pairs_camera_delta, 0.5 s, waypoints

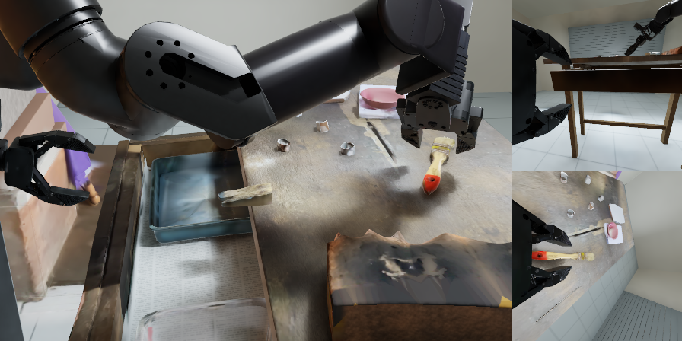R 272 -44 945, 27 32 91, 93 15 -32, 51. L -305 6 1212, 97 16 19, -22 89 40, 93. Camera 425, 0 -90 -43

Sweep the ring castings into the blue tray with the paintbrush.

R: position x=+7 y=+26 z=+27 rotation rx=-0.1 ry=-0.4 rz=+0.0 grip=-15 | L: position x=+0 y=+0 z=+0 rotation rx=+0.0 ry=-0.1 rz=+0.0
